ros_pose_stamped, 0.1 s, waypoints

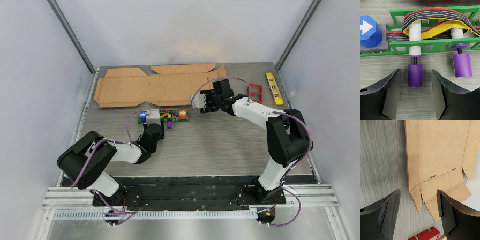R 439 -113 93, 56 44 -71, 78 3 63, 54. L 323 152 32, 90 -3 -43, -3 -100 1, 45. Camera -112 24 853, 50 1 -87, -1 -100 -2
right_pose: {position: {x: 0.4394, y: -0.1130, z: 0.0928}, orientation: {x: 0.588, y: 0.713, z: 0.374, w: 0.082}}
right_gripper: {position: 0.0536}
left_pose: {position: {x: 0.3234, y: 0.1523, z: 0.0321}, orientation: {x: 0.845, y: -0.013, z: 0.534, w: 0.011}}
left_gripper: {position: 0.0446}

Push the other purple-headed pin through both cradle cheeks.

right_pose: {position: {x: 0.4389, y: -0.1127, z: 0.0925}, orientation: {x: 0.587, y: 0.714, z: 0.375, w: 0.075}}
right_gripper: {position: 0.0524}
left_pose: {position: {x: 0.3227, y: 0.1535, z: 0.0266}, orientation: {x: 0.847, y: -0.016, z: 0.531, w: 0.004}}
left_gripper: {position: 0.0433}
